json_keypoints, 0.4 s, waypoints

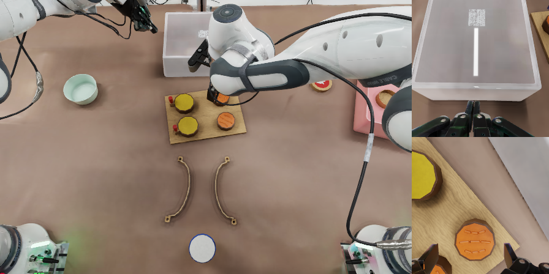R 517 -63 64, 0 0 -100, 87 -49 0, 84. L 741 185 129, 1 -49 -87, -100 -2 0, 0. Camera 19 -15 867, 37 1 -93, 0 -100 0
{"right": {"points": [516.9, -63.0, 184.1, 471.3, -37.2, 64.3, 562.2, -88.2, 64.0]}, "left": {"points": [739.9, 243.9, 233.7, 731.4, 185.2, 128.9, 751.4, 185.6, 128.9]}}

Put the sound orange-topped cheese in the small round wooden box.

{"right": {"points": [515.4, -67.0, 148.5, 470.6, -40.1, 28.4, 560.7, -93.2, 28.5]}, "left": {"points": [739.6, 243.5, 233.9, 731.2, 184.8, 129.1, 751.2, 185.2, 129.2]}}
